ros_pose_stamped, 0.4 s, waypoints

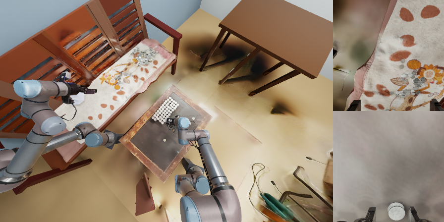R 400 -97 34, 9 28 -96, -95 32 0, 45. L 370 539 352, 48 1 -87, -1 100 1, 88. Camera 250 -94 989, 23 9 -97, 34 -94 0
right_pose: {position: {x: 0.3996, y: -0.0969, z: 0.0345}, orientation: {x: -0.575, y: 0.805, z: 0.086, w: 0.119}}
right_gripper: {position: 0.0449}
left_pose: {position: {x: 0.3703, y: 0.5395, z: 0.3517}, orientation: {x: -0.004, y: 0.968, z: 0.004, w: 0.250}}
left_gripper: {position: 0.0876}

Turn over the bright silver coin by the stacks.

right_pose: {position: {x: 0.3965, y: -0.0904, z: 0.0380}, orientation: {x: -0.572, y: 0.800, z: 0.107, w: 0.146}}
